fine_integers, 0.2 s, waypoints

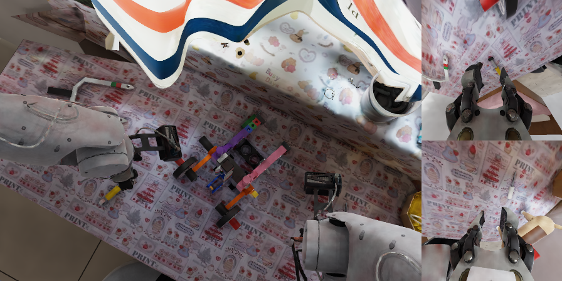R 335 -139 67, 18 -8 -98, 39 -91 14, 35. L 263 277 70, -1 -3 -100, -75 -66 2, 35. Camera 202 52 1030, 20 11 -97, 46 -89 0
33478,-13894,6737,29564,6153,2455,3457,26287,27671,6957,28369,-12820,101,3548

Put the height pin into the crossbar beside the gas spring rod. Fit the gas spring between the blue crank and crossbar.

34954,-16477,6159,29933,5653,2762,3494,25492,28019,6561,29268,-11013,-1085,3614
